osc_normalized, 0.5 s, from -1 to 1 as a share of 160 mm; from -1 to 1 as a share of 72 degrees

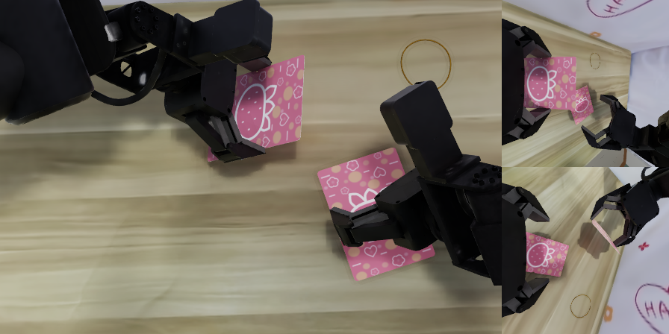R 314 -104 65, 30 42 -86, 57 -80 -19, 106. L 400 14 71, -12 -65 -75, -99 5 11, 97. Camera 164 6 857, 22 3 -98, 1 -100 -2

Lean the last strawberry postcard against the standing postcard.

[-0.125, -0.123, -0.218, -0.262, 0.253, -0.184, -1.00, 0.000, 0.000, 0.000, 0.000, 0.000, 0.000, -0.71]
